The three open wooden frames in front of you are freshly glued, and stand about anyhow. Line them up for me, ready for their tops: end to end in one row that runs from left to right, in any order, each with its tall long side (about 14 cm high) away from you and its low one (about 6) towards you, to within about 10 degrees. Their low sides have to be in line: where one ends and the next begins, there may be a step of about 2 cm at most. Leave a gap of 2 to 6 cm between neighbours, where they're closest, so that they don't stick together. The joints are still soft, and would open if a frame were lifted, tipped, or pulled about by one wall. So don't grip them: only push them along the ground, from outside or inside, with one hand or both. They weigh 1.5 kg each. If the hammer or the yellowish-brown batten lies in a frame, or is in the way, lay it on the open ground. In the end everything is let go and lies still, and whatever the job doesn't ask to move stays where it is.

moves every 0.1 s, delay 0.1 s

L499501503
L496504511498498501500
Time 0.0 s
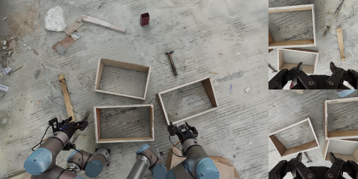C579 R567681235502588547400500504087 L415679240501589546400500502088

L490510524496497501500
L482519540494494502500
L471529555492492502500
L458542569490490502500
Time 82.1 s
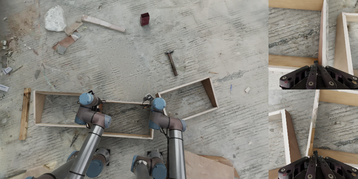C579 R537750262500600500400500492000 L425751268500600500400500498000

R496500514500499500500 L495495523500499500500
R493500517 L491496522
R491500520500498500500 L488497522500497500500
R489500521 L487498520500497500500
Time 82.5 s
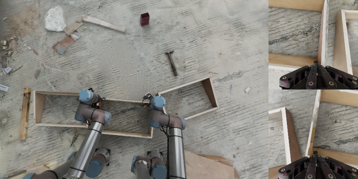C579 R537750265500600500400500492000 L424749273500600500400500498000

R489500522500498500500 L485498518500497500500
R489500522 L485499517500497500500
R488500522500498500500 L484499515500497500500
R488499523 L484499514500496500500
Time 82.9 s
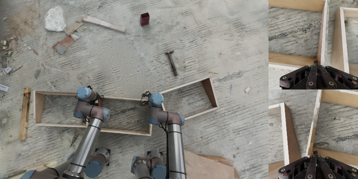C579 R534750270500600500400500490000 L421749277501600500400500496000

R488499523500497500500 L483499514500496501500
R500500500500500500500 L500500500500500500500
R500500500 L500500500
R502500496 L502500498
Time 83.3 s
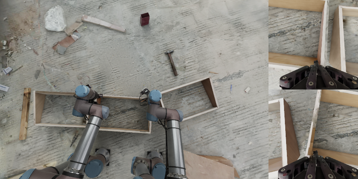C579 R532750274500600500401500489000 L419749279500600500400500494000

R502500497 L502500498
L502500499
hold
hold
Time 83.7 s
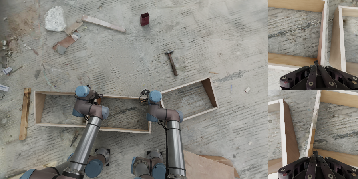C579 R532750273500600500401500489000 L420749279500600500400500495000

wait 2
R503500498 L500506501
R504501496 L500512501
R502500500 L498510503500499501500
R500501505 L495507505
R497500510500499500500 L492500507500498501500
R494500514 L489494508
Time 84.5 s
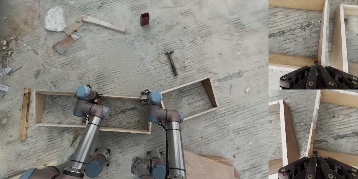C579 R532750272500600500401500490000 L420751279500600500400500495000

R492500518500498500500 L486492510500497500500
R490499520 L484493511500497500500
R491498513500497500500 L489494505
R491498506 L495495499
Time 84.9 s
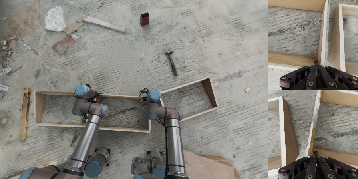C579 R531750276499600500401499488000 L418749281501600500400501493000

R492495498 L501494494500500501500
R491493493500497499500 L506493490
R492493493 L507494490
R492490492 L508492490500502500500
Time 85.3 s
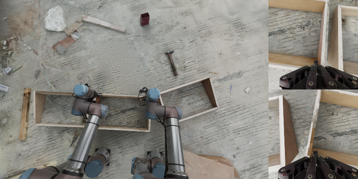C579 R529749276500600500401500487000 L417748280500600500400500493000

R492487492 L507489491
R491483492500498500500 L507486491
R492480494 L505483493
R494477496 L504480495
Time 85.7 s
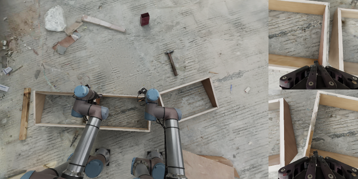C579 R527746274500600500401500485000 L419745278500600500400500494000

R496475498 L502478497
R497475499 L501475499
R498474500 L500475500
R498479500 L500479500
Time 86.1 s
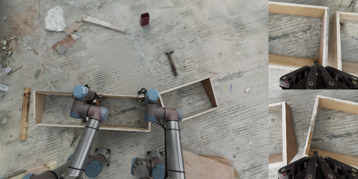C579 R527741274500600500401500485000 L420741277501600500400501494000

R498485501 L500485500
R498491501 L500491500
R498495501 L500495500
R498497501 L500497501
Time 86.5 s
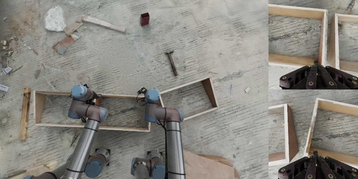C579 R526737273500600500401500485000 L420737277501600500400501494000

R498498500
R498499500
hold
hold
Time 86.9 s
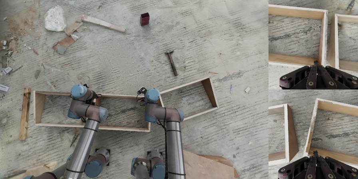C579 R526736274500600500401500485000 L420736277501600500400501494000

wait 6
R507500504
R525498514
R554495527500499500500
R591493541500498500500
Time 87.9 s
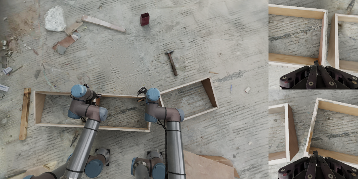C579 R528736275500600500401500484000 L420736277501600500400501494000

R629491550
R612493541
R640492539500497500500
R607495526
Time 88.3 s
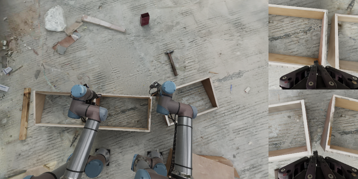C579 R552734285500600500402500483000 L420736277500600500400500494000

R640495522
R609496514
R646496507500498500500
R614498502
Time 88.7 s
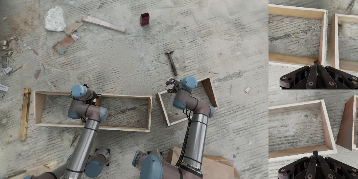C579 R581733291500600501402500481000 L420736277500600500400500494000

R650498491500497500500
R616499490
R647500476
R613501478
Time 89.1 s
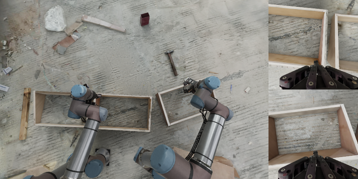C579 R613732291500600501402500479000 L420736277500600500400500494000

R637502464499498500500
R604502469
R621503456499498500500
R624503447499497500500
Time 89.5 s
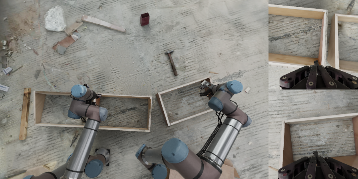C579 R642732285500600501403500477000 L420736277500600500400500494000

R599503455
R592503453
R570503462
R549503472
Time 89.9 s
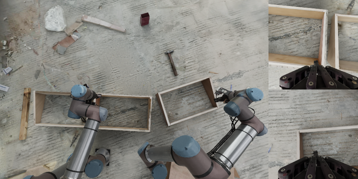C579 R668732274500600500403500475000 L420736277500600500400500494000

R531502482
R517502490
R508501495
R504501497
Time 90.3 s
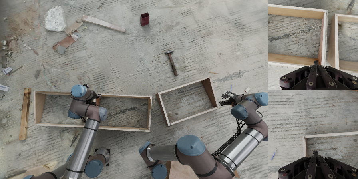C579 R677733269500600500403500475000 L420736277500600500400500494000

R502501498
R501501499
hold
hold
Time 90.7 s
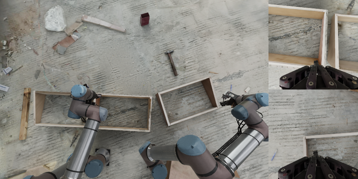C579 R678733268500600500403500475000 L420736277500600500400500494000

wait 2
L505500503
L520500513502499500500
L543500526504498500500
L574500541507496499500
L607500553509495498500
L592500544508495498500
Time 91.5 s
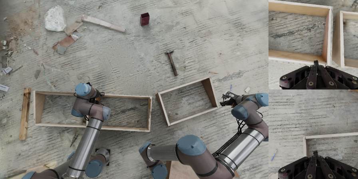C579 R678733268500600500403500475000 L429736283501600503400501493000

L617501546509494497500
L643501544510493495500
L620502534508494495500
L648502530509493493500
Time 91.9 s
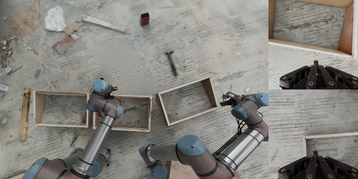C579 R678733268500600500403500475000 L456735294503599511401504488000

L612503519506495494500
L641503513507494492500
L608503507505496494500
L639504499506494491500
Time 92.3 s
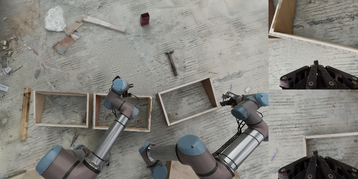C579 R678733268500600500403500475000 L487735300508598518402511483000

L607504496504496493500
L634505486505495490500
L603505487503496492500
L625506476503495490500
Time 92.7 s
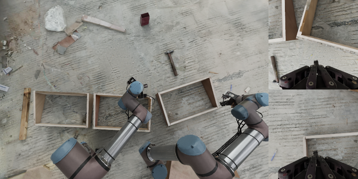C579 R678733268500600500403500475000 L517736300514597522404518480000

L636506466503495489500
L611506470502496491500
L612506464502496490500
L599506464501496491500
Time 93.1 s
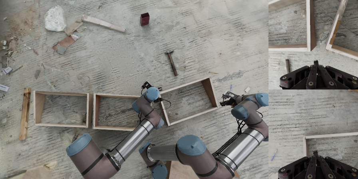C579 R678733268500600500403500475000 L546737294521594525406527477000

L581505468500497492500
L557504476500498495500
L534504485500499497500
L518503492
